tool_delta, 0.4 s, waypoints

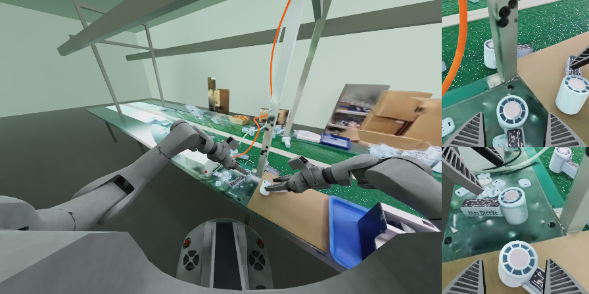R 259 476 445, -48 72 50, 73 1 68, 74. L 118 442 527, 64 70 30, 43 0 -90, 75. Base. Camera 557, 0 50 87, 100 -1 0

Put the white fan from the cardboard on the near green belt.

R503505519499501499460 L500500500500500500499 B500500500
